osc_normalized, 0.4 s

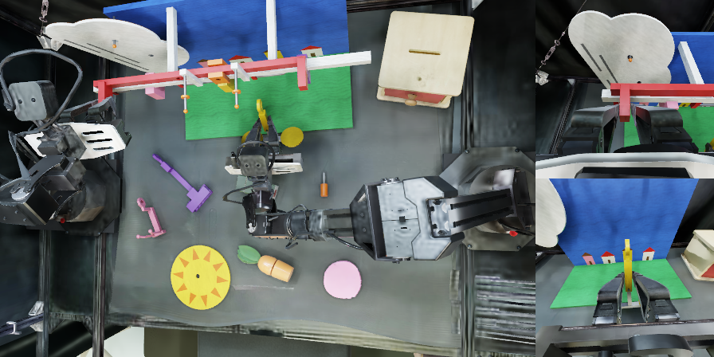R 153 -23 117, 97 4 -23, 3 -100 -3, 13. L 154 201 321, 77 4 -63, 5 -100 0, 12. Camera 1 -209 875, 5 23 -97, 1 -97 -23

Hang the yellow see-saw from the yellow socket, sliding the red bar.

[0.178, 0.109, 0.205, -0.030, -0.433, -0.009, 1.00, 0.000, 0.000, 0.000, 0.000, 0.000, 0.000, 1.00]
